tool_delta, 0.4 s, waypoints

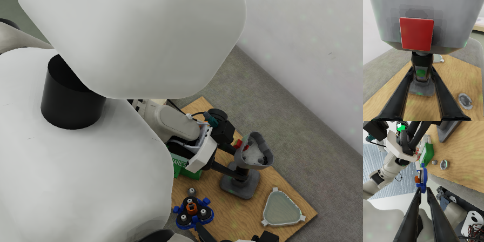R 35 722 261, -40 33 86, 20 94 -27, 7. L 122 750 397, 88 38 -29, -32 1 -95, 31. Camera 819, 0 83 56, 100 0 0

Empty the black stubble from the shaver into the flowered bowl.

R500500500500500500493 L527499488500501499469
